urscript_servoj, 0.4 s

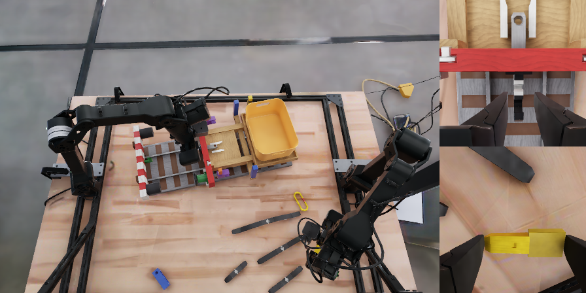R joints 54 91 55 -55 0 85, -206 -311 56, 2 1 -100, 86 -51 1, 64. L joints 16 105 85 -58 1 5, 107 87 133, 4 -24 -97, -98 -20 1, 20. Camera -315 -10 1017, 43 1 -90, -1 -100 -1
servoj([0.9378, 1.5831, 0.9568, -0.9645, -0.0009, 1.4904]) # right
rq_move(52) # right
servoj([0.2819, 1.8256, 1.4867, -1.0150, 0.0206, 0.0888]) # left
rq_move(190) # left

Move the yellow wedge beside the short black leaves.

servoj([0.7293, 1.8650, 1.3169, -1.0343, -0.0096, 1.7093]) # right
rq_move(182) # right
rq_move(189) # left
